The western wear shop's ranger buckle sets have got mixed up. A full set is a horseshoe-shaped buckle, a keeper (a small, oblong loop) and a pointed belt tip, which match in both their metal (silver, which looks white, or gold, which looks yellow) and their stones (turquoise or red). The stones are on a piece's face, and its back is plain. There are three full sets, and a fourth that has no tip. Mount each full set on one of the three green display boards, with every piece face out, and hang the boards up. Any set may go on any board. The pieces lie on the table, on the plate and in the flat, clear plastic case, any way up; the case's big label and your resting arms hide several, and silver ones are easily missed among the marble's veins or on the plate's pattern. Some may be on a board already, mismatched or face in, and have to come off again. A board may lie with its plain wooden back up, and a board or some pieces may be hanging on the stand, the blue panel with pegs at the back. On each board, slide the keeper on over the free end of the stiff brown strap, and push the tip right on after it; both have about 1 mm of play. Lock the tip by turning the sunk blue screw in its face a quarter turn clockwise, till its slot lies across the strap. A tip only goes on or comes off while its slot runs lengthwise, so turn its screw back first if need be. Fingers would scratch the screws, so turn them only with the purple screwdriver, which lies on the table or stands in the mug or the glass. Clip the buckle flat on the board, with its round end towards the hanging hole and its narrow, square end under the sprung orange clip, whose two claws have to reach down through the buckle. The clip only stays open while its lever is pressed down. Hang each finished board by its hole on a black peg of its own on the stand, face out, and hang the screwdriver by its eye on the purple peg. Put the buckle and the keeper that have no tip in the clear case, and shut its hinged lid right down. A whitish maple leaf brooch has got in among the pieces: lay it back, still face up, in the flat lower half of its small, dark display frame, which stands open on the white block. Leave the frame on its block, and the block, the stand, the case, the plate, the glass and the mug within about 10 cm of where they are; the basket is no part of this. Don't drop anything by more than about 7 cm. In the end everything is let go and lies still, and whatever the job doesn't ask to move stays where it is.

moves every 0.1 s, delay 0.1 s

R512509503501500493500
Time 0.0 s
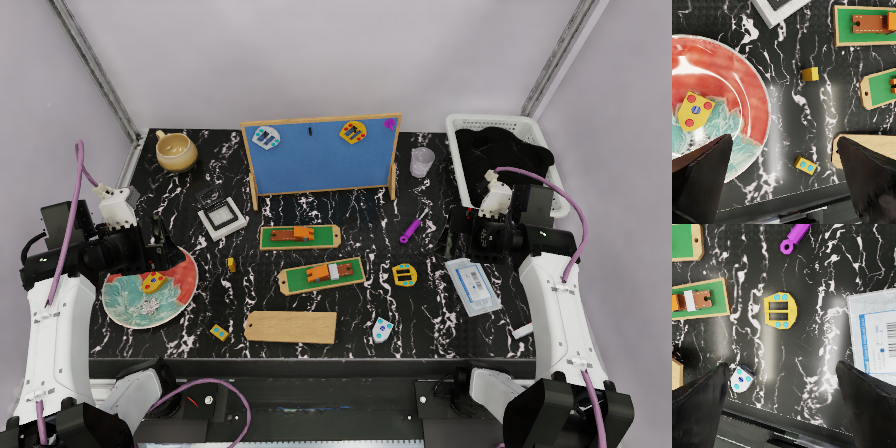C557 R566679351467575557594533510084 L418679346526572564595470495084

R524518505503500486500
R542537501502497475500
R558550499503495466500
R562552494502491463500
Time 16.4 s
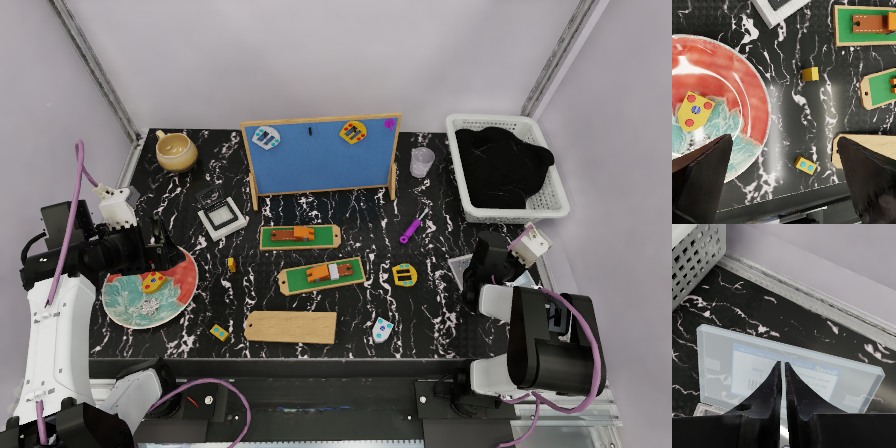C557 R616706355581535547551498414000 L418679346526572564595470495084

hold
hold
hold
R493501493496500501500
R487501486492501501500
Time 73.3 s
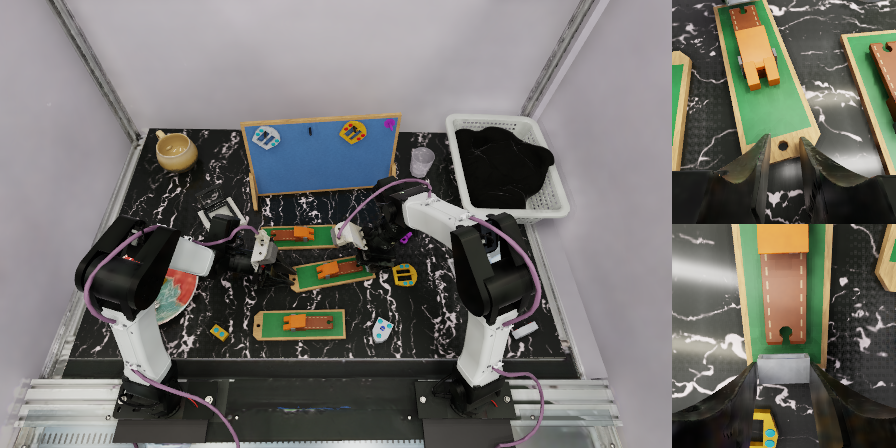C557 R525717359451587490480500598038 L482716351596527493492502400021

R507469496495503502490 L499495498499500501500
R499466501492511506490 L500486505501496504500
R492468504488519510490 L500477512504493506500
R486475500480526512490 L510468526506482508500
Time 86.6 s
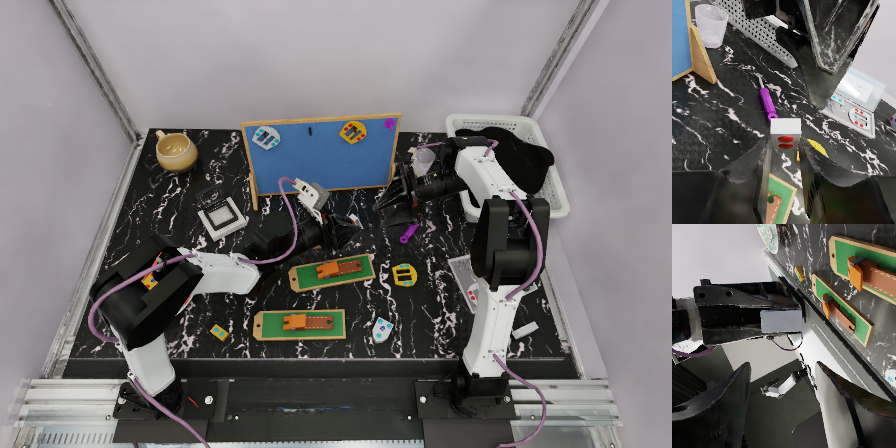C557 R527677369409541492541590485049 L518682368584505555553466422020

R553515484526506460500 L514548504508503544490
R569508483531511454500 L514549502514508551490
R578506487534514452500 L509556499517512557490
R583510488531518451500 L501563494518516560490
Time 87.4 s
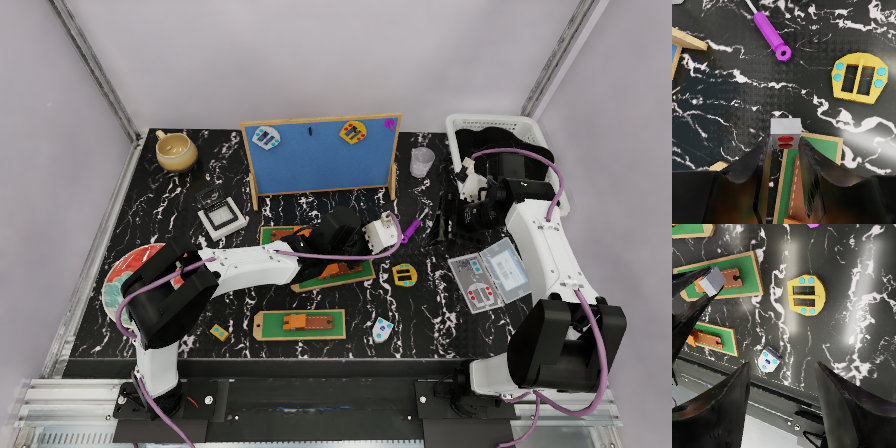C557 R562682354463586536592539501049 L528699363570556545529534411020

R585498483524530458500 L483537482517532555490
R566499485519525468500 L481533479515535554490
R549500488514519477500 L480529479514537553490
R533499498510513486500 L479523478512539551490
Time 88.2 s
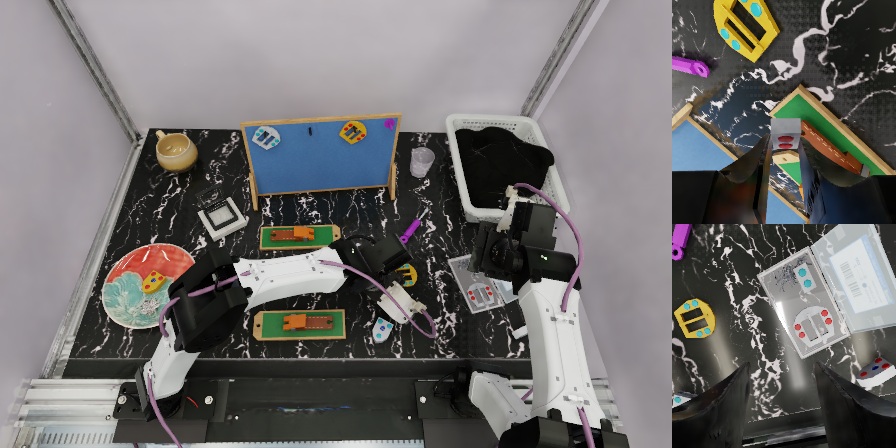C557 R585683344510580559598503479049 L528707351533589532432546443020

R512498507505505495500 L479515481504535539490
R511498506505504496500 L480516483503532537490
R508497505504503497500 L482516484502531535490
R505497504503502498500 L486520486502528530490
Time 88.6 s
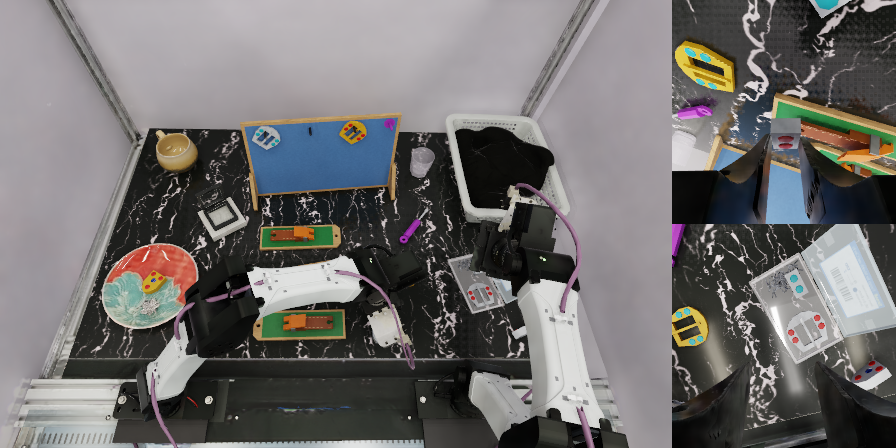C557 R587683345514579560597500477049 L528708345517594529407525474020

R502498503 L488523487501524526490
L489528492501516520490
L490530497500510514490
R498501499 L489530500500505511490
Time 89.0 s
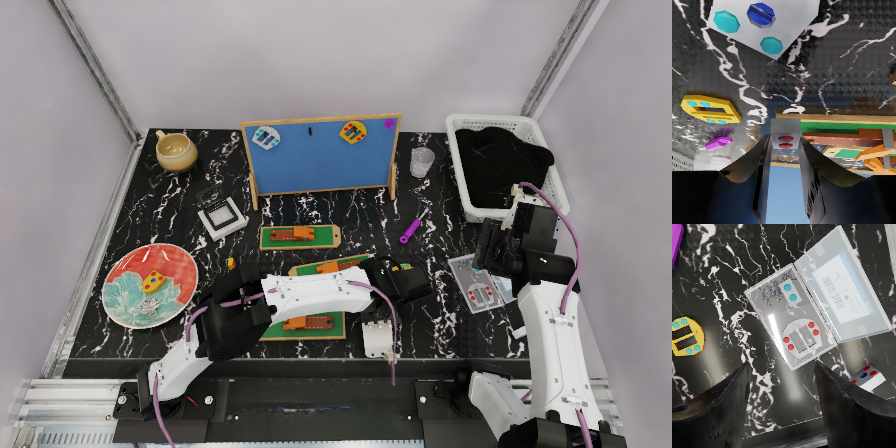C557 R588682346517577562597499475049 L529712341509595529401510497020

R498501499 L486529500499502510490
R498501499 L484528500499500510490
R498501499 L483527499499500510490
R498501499 L483523499499499510490
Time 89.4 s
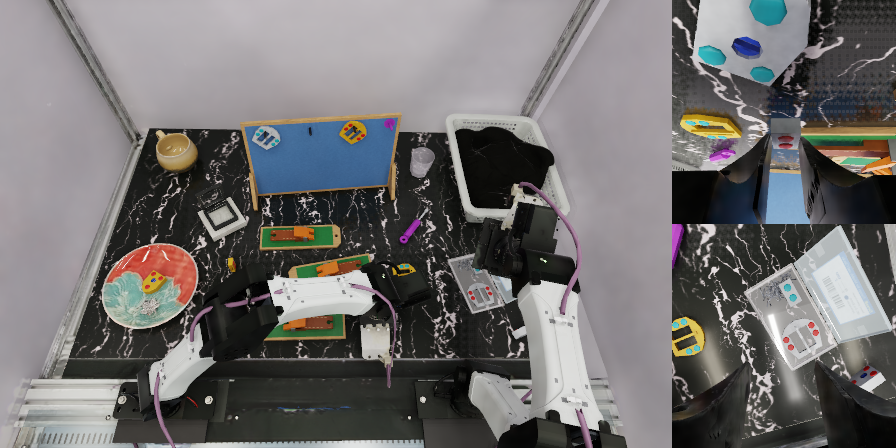C557 R588682346517577562597499475049 L529716340508595529400508500020

R499501498 L484520500499499509490
R499501498 L485517500499499509490
R499501498 L485517500499499509490
R499501499 L484517500499499509490
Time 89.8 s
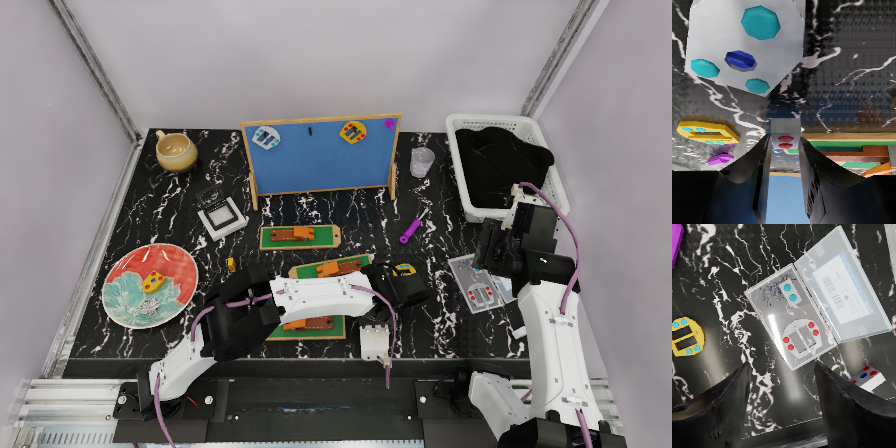C557 R588682346517577562597499475049 L529717340507595529400507501020

R499501499 L484517500499499509490
L485515500499499509490
L488510499499499506490
L491503499499500504490
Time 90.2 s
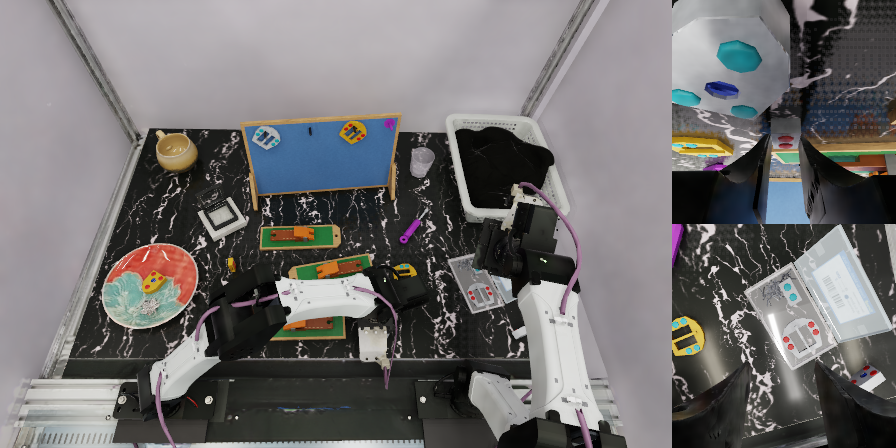C557 R588682346517577562597499475049 L528720341504596529400504500020

L493503498499500504490
L494503498499500503490
L496503498
L497503498
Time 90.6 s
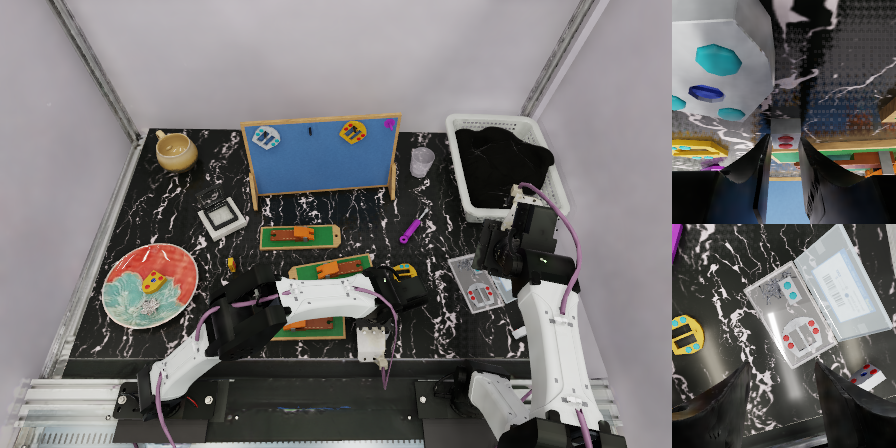C557 R588682346517577561597499475049 L526720341501596529400501500019

L498503498
L498503498
L498502498
L499502498
L498503499
L498502499
L498502499
L499502498
L499502499
L498502499
L498502500
L498502499
L498502499499500501517
L498502499499500501517
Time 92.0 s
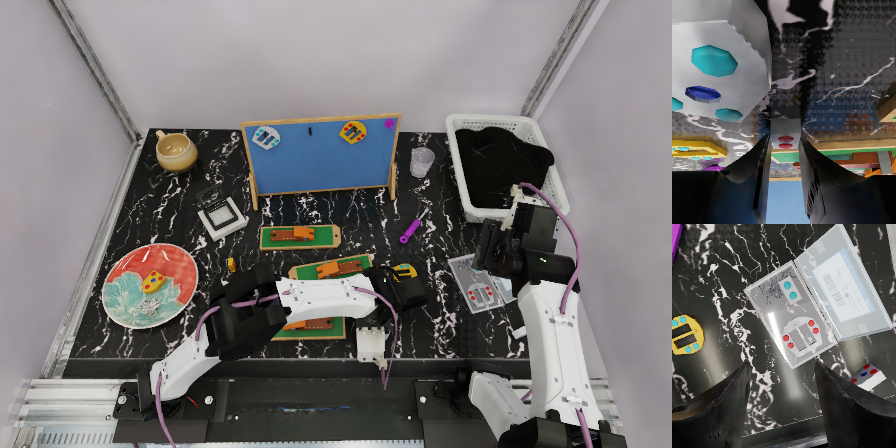C557 R588682346517577561597499475049 L526720340501596529400501500020

L499501500499500500515
L506498500500500497500
L507498500500500497500
L507498500500500497500
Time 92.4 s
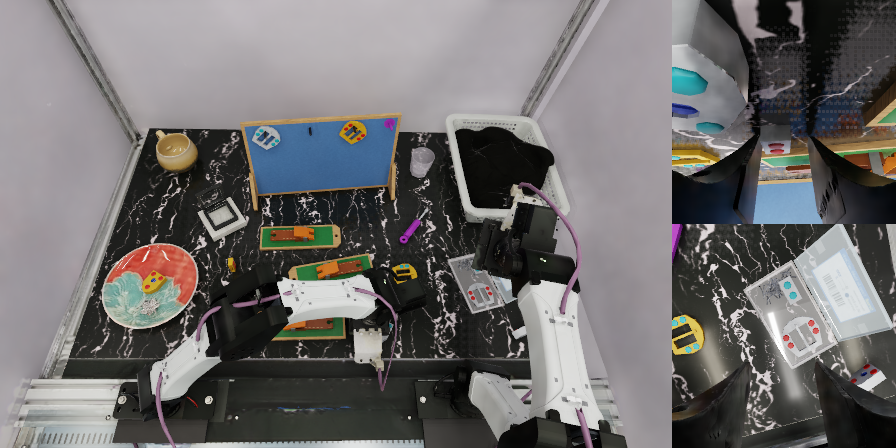C557 R588682346517577561597499475049 L524721340497596529400497500035

L507498501500500497500
L507498501500500497500
L507498501500500497500
L507498501500500497500
L507498501500500497500
L507498501500500497500
L507498501500500497500
L507498501500500497500
L507498501500500497500
L503491498499500498500
L500484497498500500500
L499469497498498499500
R500500500 L499453497498497497500
R492503502498494500516 L493440512500486489500
R485505504496488499516 L488428527502475479500
R469511508491474497512 L473422542504461472500
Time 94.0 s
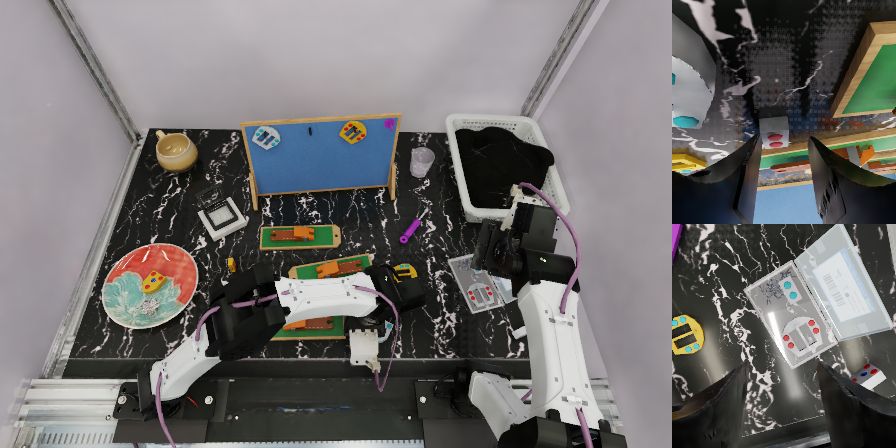C557 R588683346516578561597499476059 L519718338491597524400491497035

R456514511488461495500 L460421551505452468500
R446516511487452493500 L447431548505447468500
R443517508487448492500 L445441541505446468500
R441518503488446491500 L446449532505446467500
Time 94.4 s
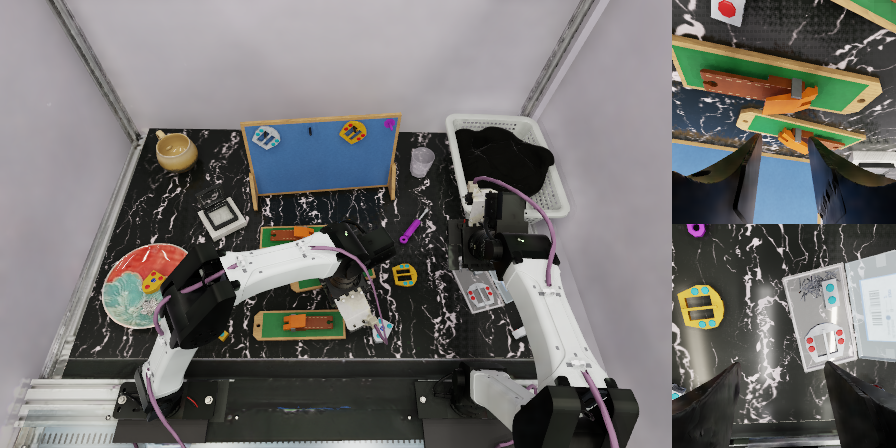C557 R575688350500585553599494510065 L501703351498597523412509454035

R441518500489445491500 L448450529506446466500
R441519495489444492500 L450451524508445465500
R441520491489444493500 L451453522509445465500
R440521486490444494500 L453457516509446465500
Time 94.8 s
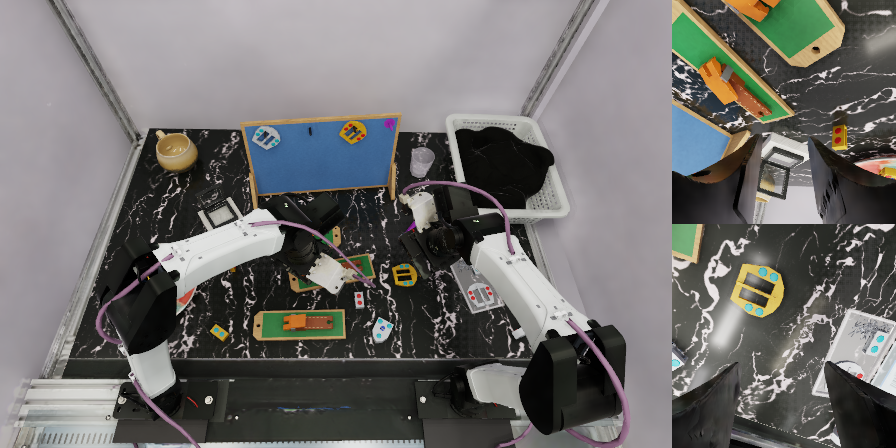C557 R555695351483591537580491560065 L478695356503597524451522416035

R440522481490443495500 L455461513510447466500
R442522476490444495500 L466466510510456470500
R444522473491445496500 L478469510511464475500
R456517475493455497500 L495473512511477481500
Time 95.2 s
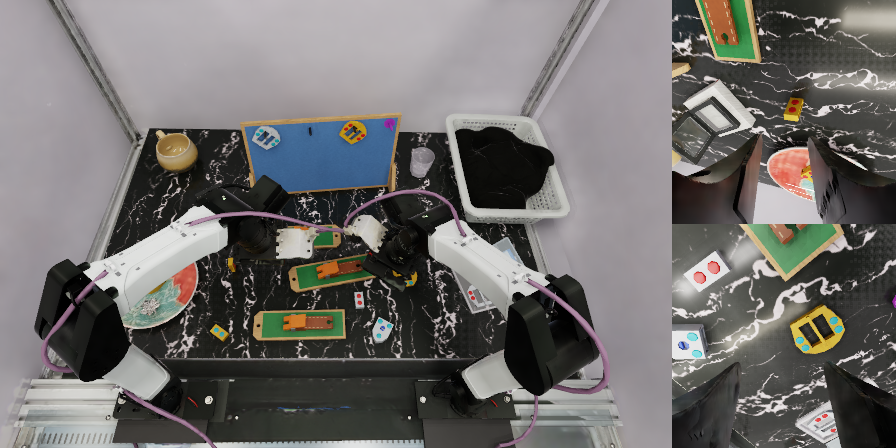C557 R536703346476596515537494593065 L458690355509595529501529404035

R467513478494464498500 L506477515511487485500
R483505486496477499500 L511478517511493488500
R492501491497486500500 L511478517511495489500
R498499493497492501500 L511477518512496490500
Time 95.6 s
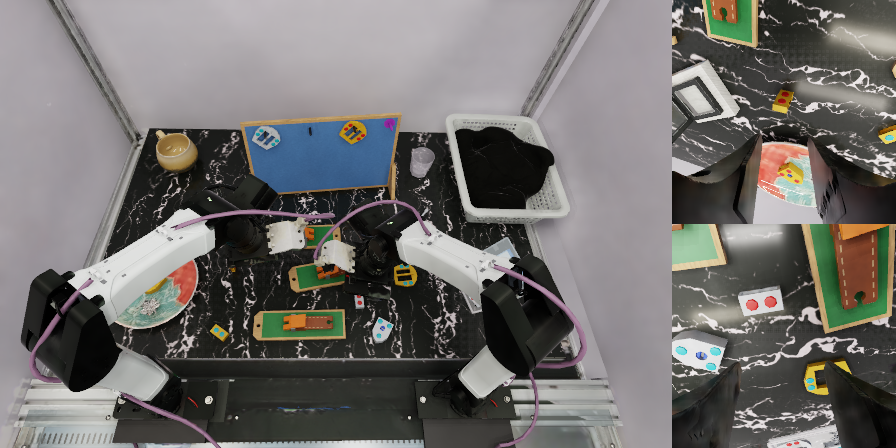C557 R526707342476597504505497600065 L456690354510595530515528405035

R499499492496494501500 L511477518512497490500
R499499491496495501500 L510478517511498491500
R499499491496496501500 L508481515509498493500
R499500493497497500500 L506487511506499495500
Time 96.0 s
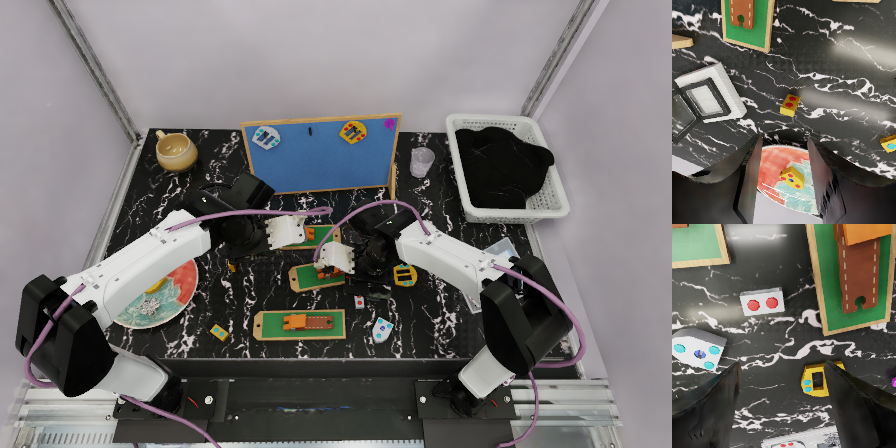C557 R526707341475597503502498600065 L457687356514592536519533408035

R499500495498498500500 L505492508504500497500
R499500497 L504494505
R499500498 L503496503
L501497501
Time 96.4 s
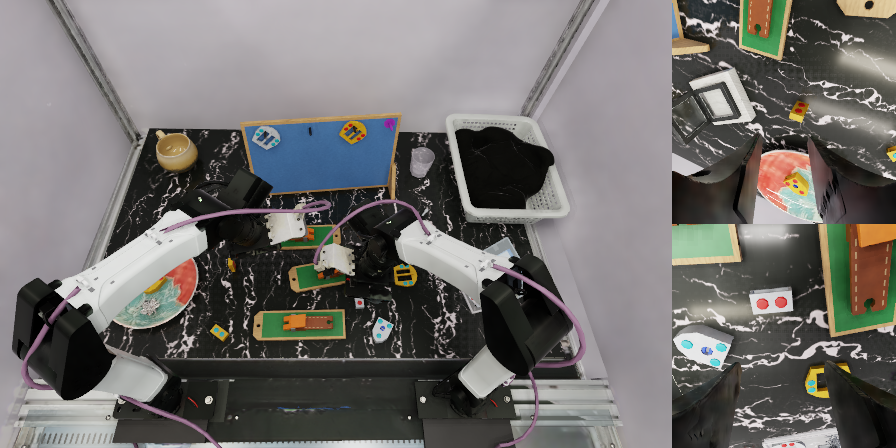C557 R526707340475597500500500600065 L458685358517590539521536409035

hold
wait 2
R493506502501499501500
R485513503503497502500
R479521502503496502500
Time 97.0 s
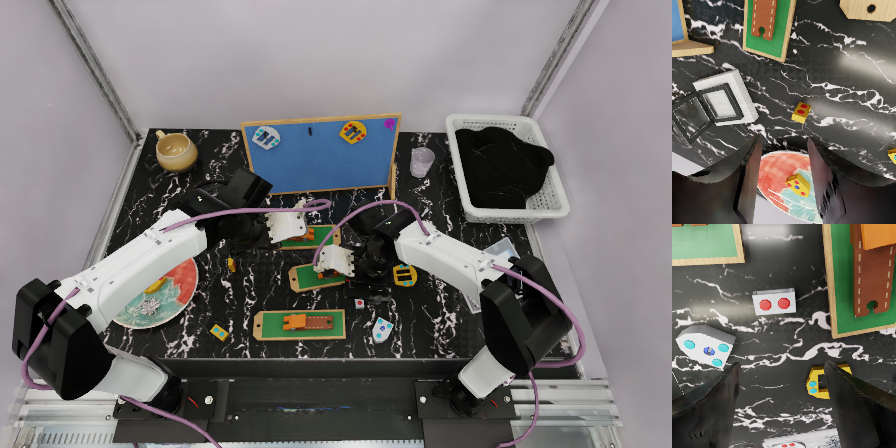C557 R525708339475597499498500600065 L459684358517590540522536409035

R476528500502495502500
R486530497500497500500
R495530494498499499500
R501520495
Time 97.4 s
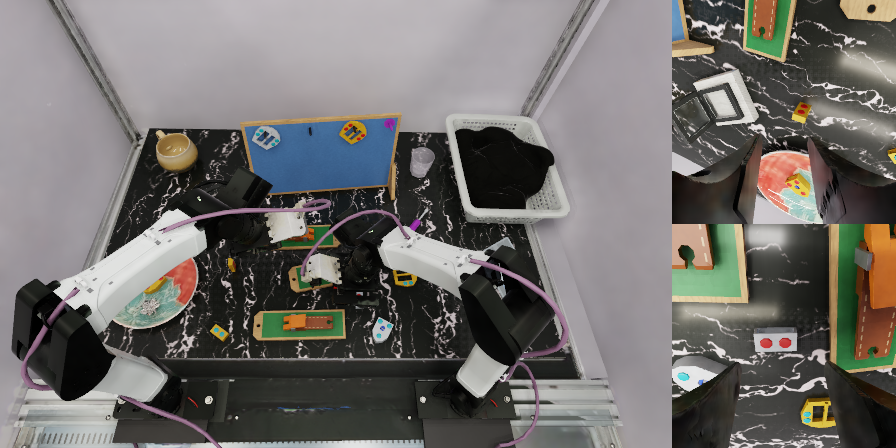C557 R519714339475597498491500600065 L459684358517590540522537409035

R502512497
R501507498
R502506498
R503507497
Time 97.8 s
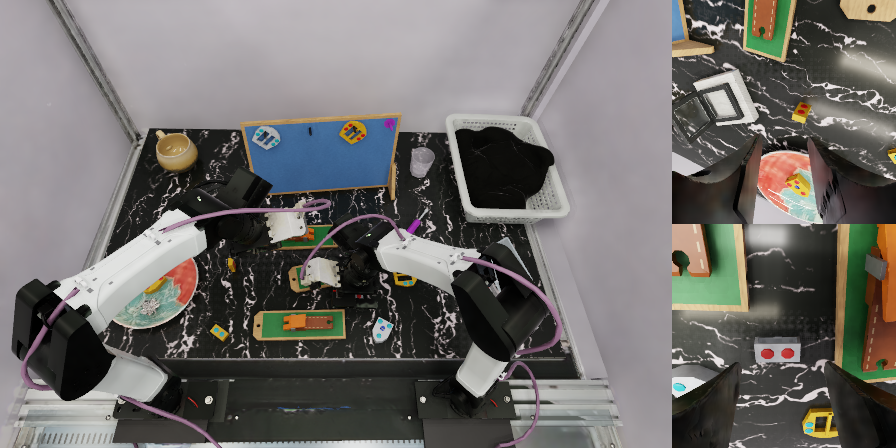C557 R518717339475597498491500600065 L459684358517590540522537409036

R503505497
R501503498
hold
hold
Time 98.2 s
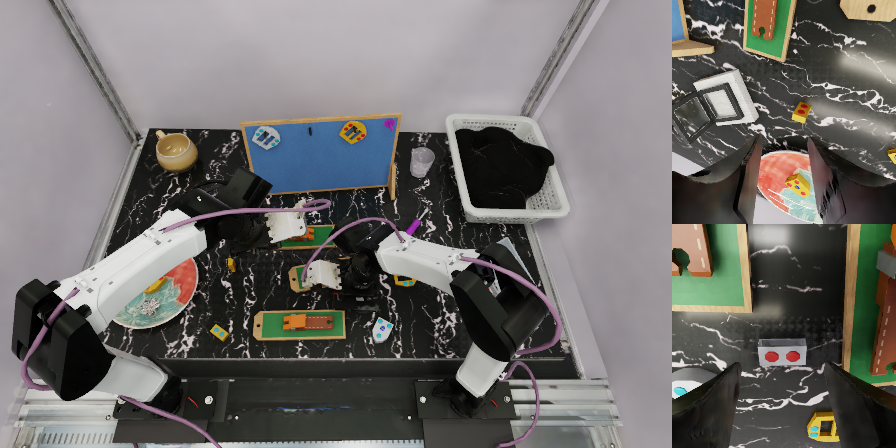C557 R519718338475597497492501600065 L459684358517590540522537409036

hold
R500500500
R500501501
R500502501501500500500
R499504501
R499505501
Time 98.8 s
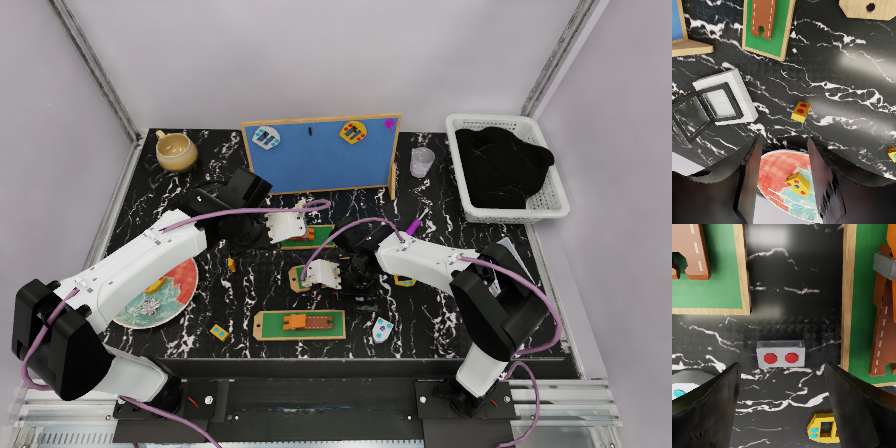C557 R519718338475597498493500600065 L459684358517590540521536409036

R499505501
R499506501
R500508500
R500508499
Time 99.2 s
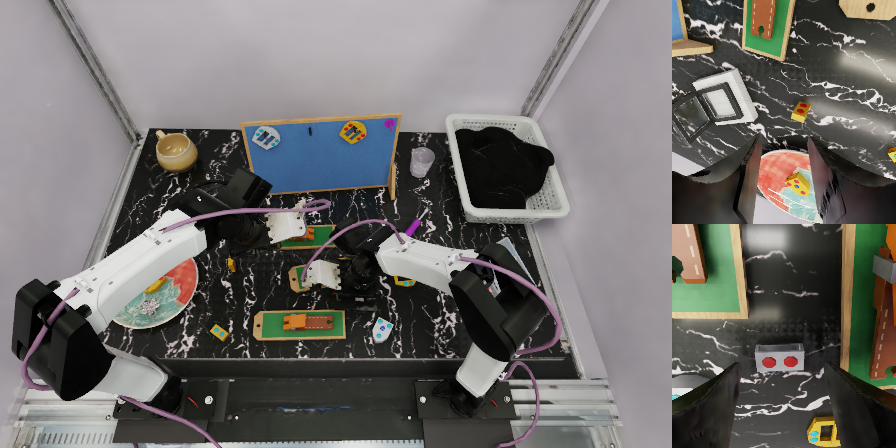C557 R519719338474597499493500600065 L459684358517590540521536409036

R501507499
R500505499
R500503500
R500502500
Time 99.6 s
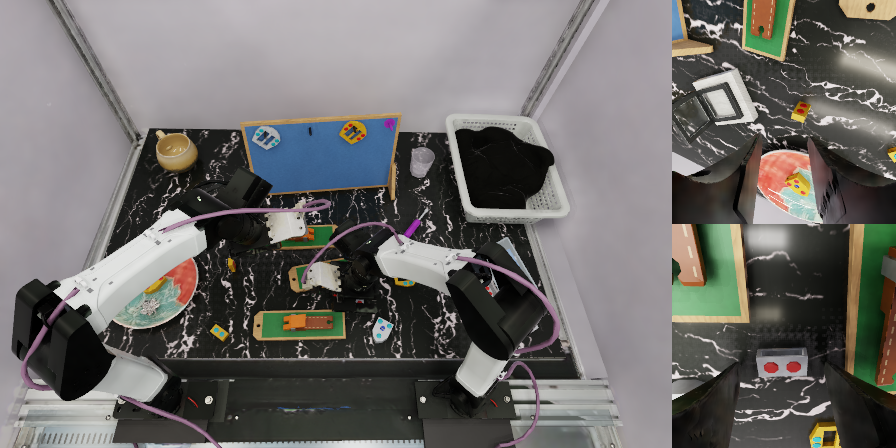C557 R519721338474597498493500600065 L459684358517590540521536409036

R500502500
R500502500
R501502500
R501502501
hold
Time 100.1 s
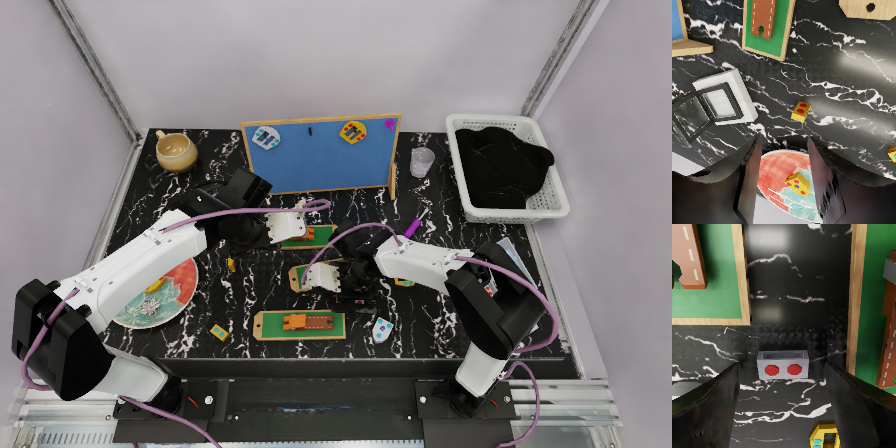C557 R518721338474597498493500600065 L459684358517590540521536409036

hold
hold
R501499501500500499462
R501499501500500499462
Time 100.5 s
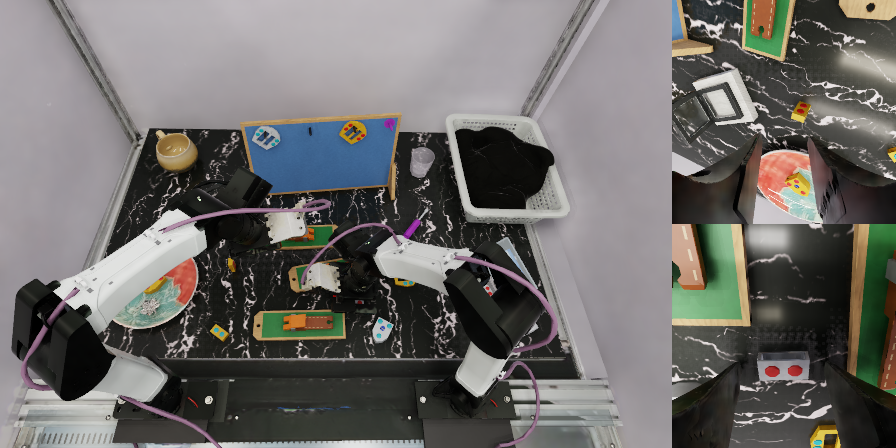C557 R519722338474597498493500600059 L459684358517590540521536409036

R501499501500500499472
R501499501500500499490
R501499501500500499490
R501499501500500499490
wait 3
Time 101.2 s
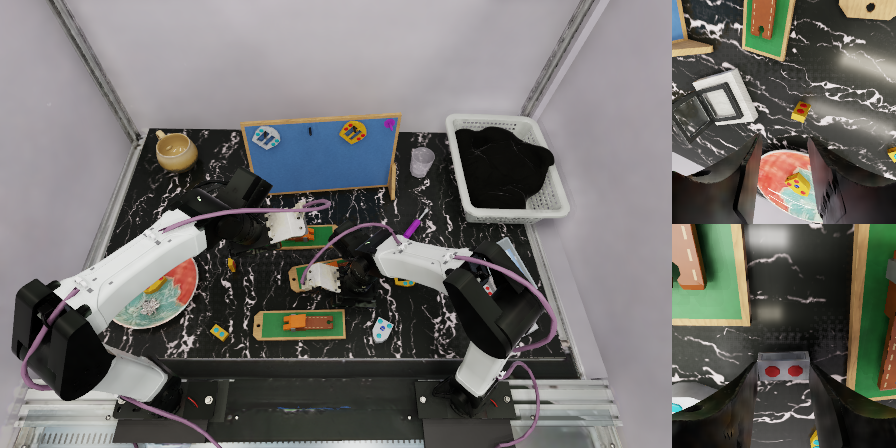C557 R519722338475597498493500600037 L459684358517590540521536409036

hold
hold
hold
hold
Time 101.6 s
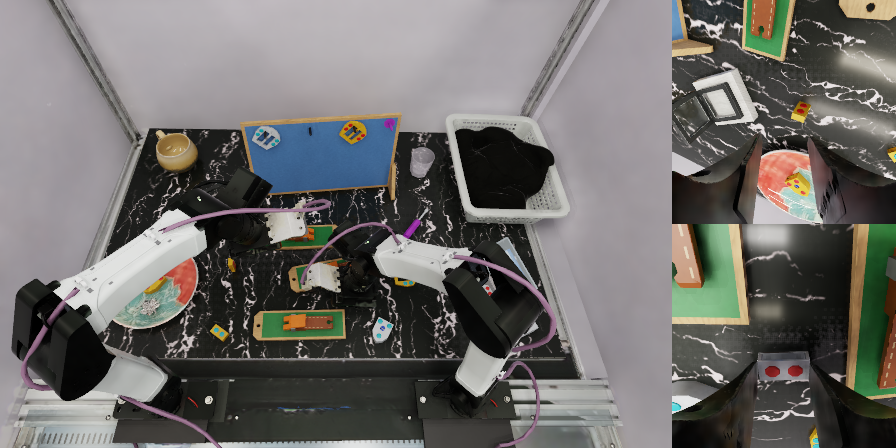C557 R519722338476597498493500600037 L459684358517590540521536409036

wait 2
L517505510502501490486
L535509519504503480486
R499499500 L553521527504505466490
R500499499 L563530533504506456500
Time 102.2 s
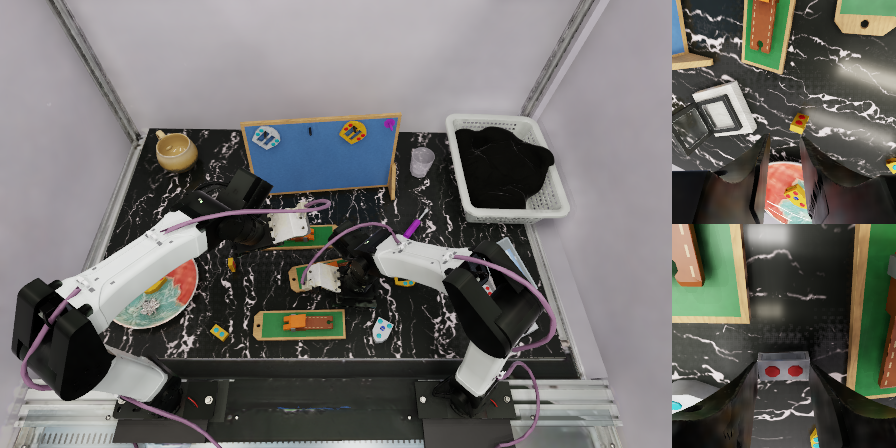C557 R519722338476597498493501600037 L463686359525588540522535409022

R502493496498500499490 L562535529502507450500
R504487494497500499490 L559533524501510448500
R506476497497500498490 L551522510502513448500
R508467501497499499490 L544509501503516449500
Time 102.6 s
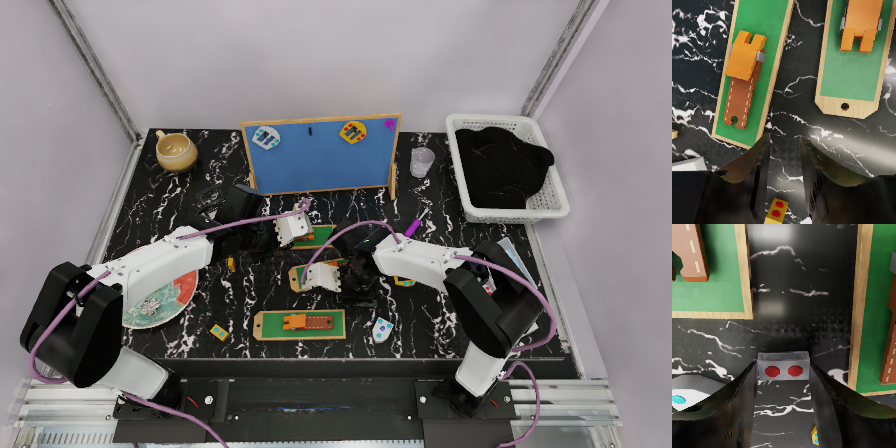C557 R520720337477597496493502600037 L475702363559573535530521407022

R513462522498496500490 L531502485503518454500
R520462541500493502490 L520498474502519458500
R528477556501491503490 L508501472499514469500
R533499557500488502490 L501505473496509479500
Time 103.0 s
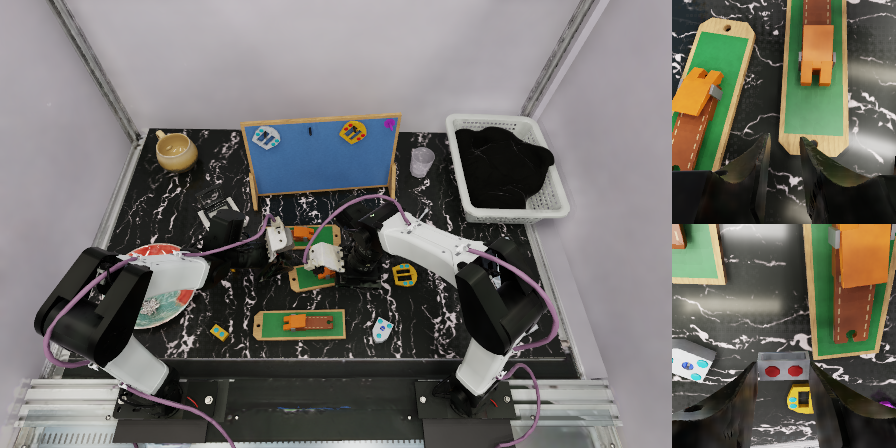C557 R522709347477597498492500600037 L481711356585546525525506403022

R527519540498487501490 L502499485498505487500
R517526528499488501490 L503495494500503491500
R500523512500490502490 L504494500500502494500
R488519506501493504490 L502497501500502496500
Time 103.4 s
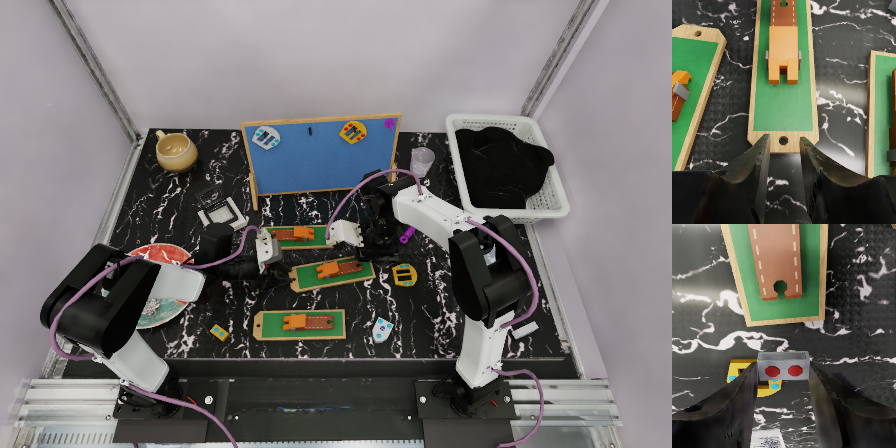C557 R532713361479598495486502599037 L481711351591536520521501402022

R485514502501495504490 L501500500499501497500
R485511497500497503490
R489508495499497503490
R492506495499498503490
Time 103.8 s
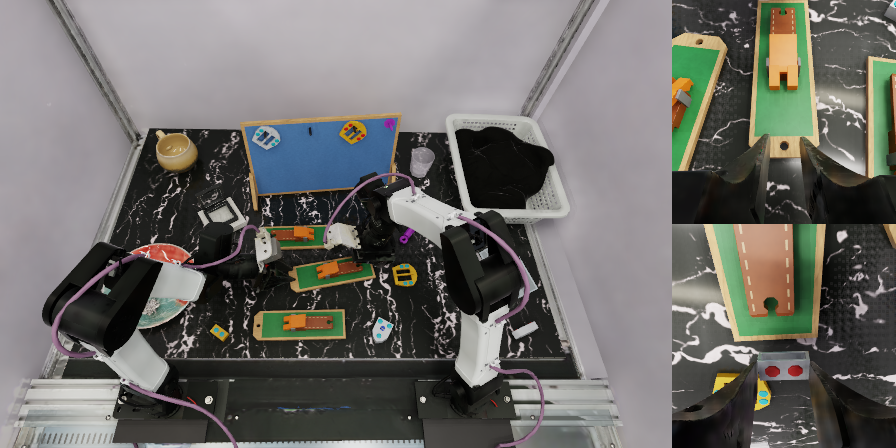C557 R530717363478598496482500598037 L481711351592534519520501402022

R495505495499499503490
R495506495
R496506494498499502490 L499502499
R496506494498499502490 L499502499
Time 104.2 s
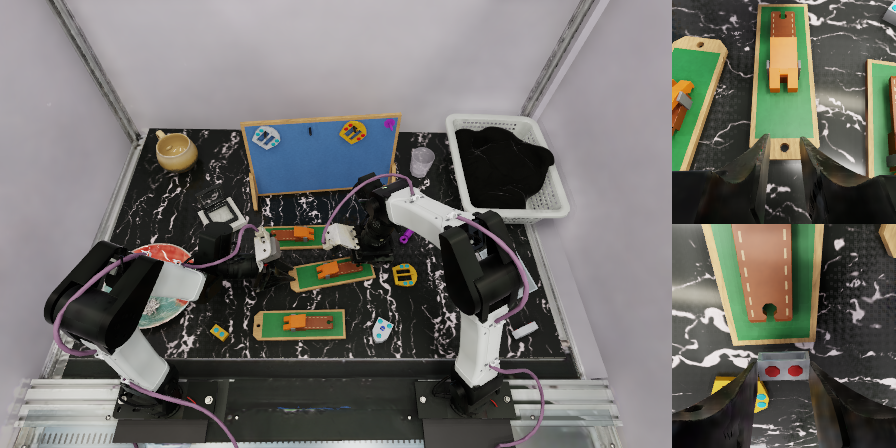C557 R529717363478597496481500598037 L482711352593532519520500402022

R497505494 L499502499
R497504495
R498502497
hold
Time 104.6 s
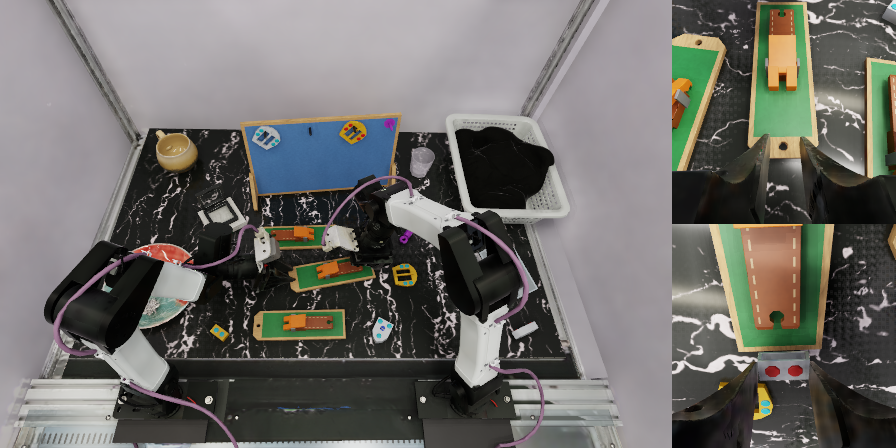C557 R528718361476597494481501598037 L481711351593533519520500402022

hold
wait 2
R500502500 L501504504503500499500
R499502500501499501490 L502509507506500498500
R497503498 L501516505504499499500
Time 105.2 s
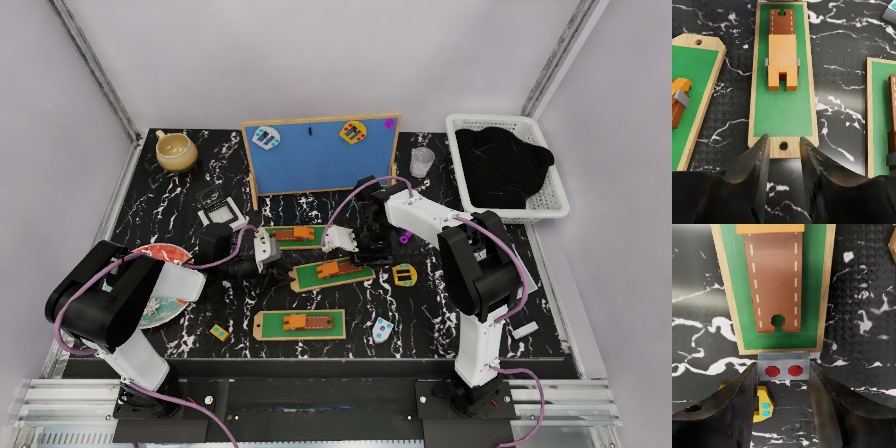C557 R528718361476597494481501598037 L481712351593533519520500402022

R494502497 L500518502502499499500
R491499498 L499514500501499500500
R490497500 L498513499499498501500
R492497500 L497513498497498502500
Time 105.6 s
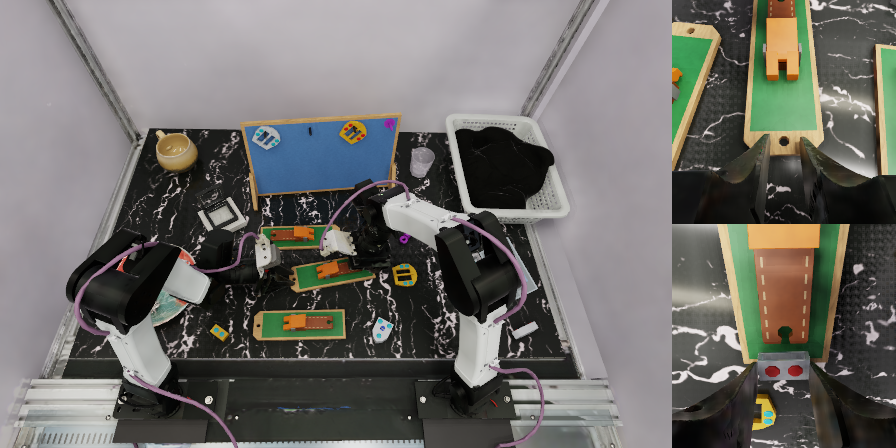C557 R527720360476597494479501598037 L482717351593531519519501402022

R494497501 L497513498496498503500
R496497502 L496513498495497504500
R497497502 L496513498495497504500
R498497502 L496513498495497504500
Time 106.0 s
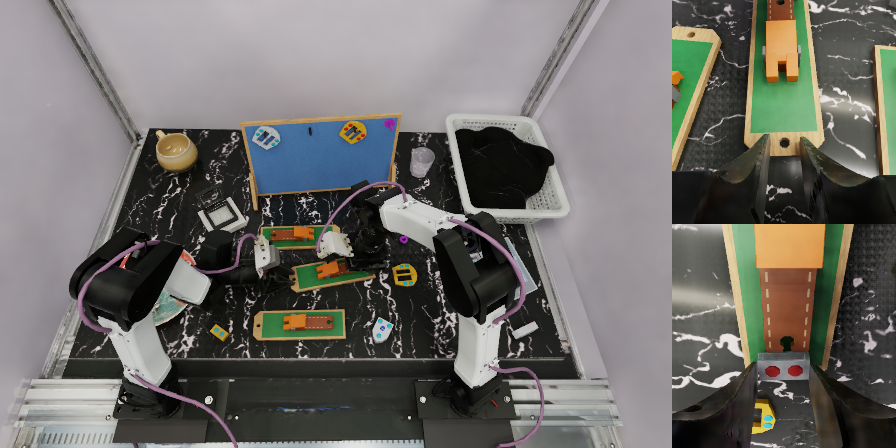C557 R525720359476597494477501597037 L482716351594529518519502402022

R498497503 L496513498495497504500
R498497503 L497513498495497504500
R498497503 L497513498495497504500
R498497503 L496513498495497504500
R498497503 L497512497495497504500
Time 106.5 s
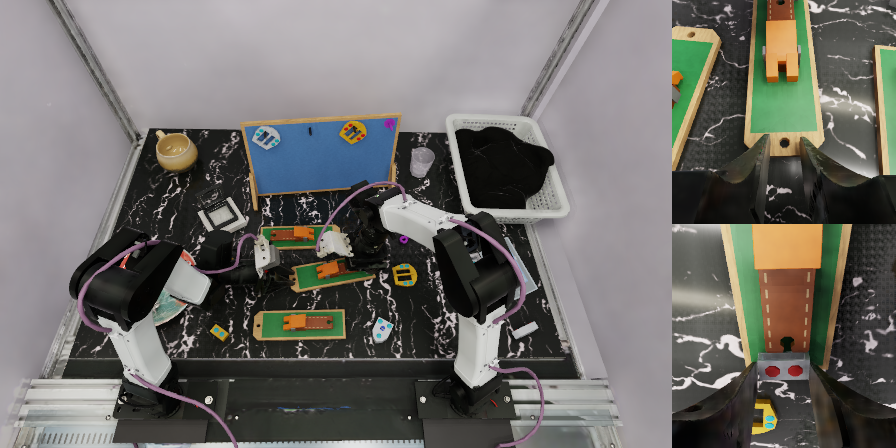C557 R525720359476597494479501598037 L482716351594529518519502402022

R498497503 L497512497495498504500
R498497503 L497512497495498504500
R499498503 L497512497495498504500
L497513497495497504500
